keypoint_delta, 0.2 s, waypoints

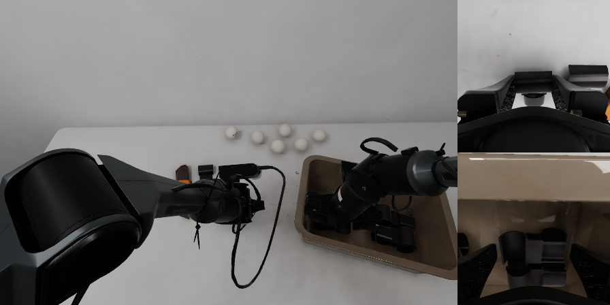R 230 548 277, 4 98 17, -96 -1 28, 94. L -6 567 313, -3 89 45, -100 1 -8, 42. Camera 586, -1 75 66, 100 2 0

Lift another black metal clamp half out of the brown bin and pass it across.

R502506499495500500505500500 L498507497503500498494501497
